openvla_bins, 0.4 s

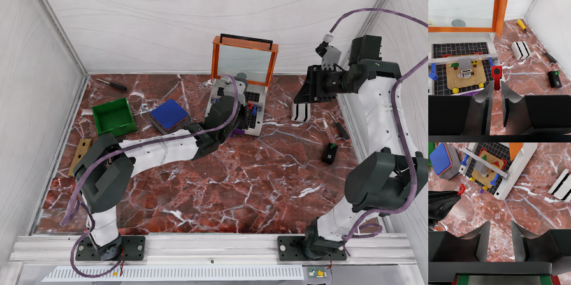R 266 -136 780, -52 -11 85, 85 -13 51, 34. L 101 -103 819, 49 -58 65, 87 27 -42, 10. Camera 857, 1 -51 -86

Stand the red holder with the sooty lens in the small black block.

149 170 127 68 104 203 112 167 171 108 131 217 174 0
